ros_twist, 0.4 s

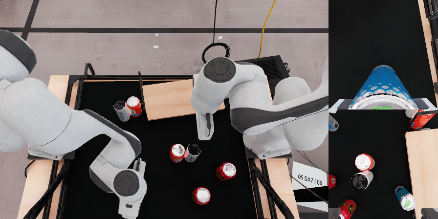R -1 -133 350, 1 2 -100, 100 3 1, 77. L -228 91 144, 0 0 -100, -99 16 0, 53. Camera -287 -4 1050, 40 -1 -91, -1 -100 1

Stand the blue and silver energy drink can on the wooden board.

right_twist: {linear: {x: 0.000, y: 0.000, z: 0.000}, angular: {x: 0.00, y: 0.00, z: 0.00}}
right_gripper: {position: 0.077}
left_twist: {linear: {x: 0.120, y: -0.032, z: 0.086}, angular: {x: 0.00, y: 0.00, z: 0.00}}
left_gripper: {position: 0.012}
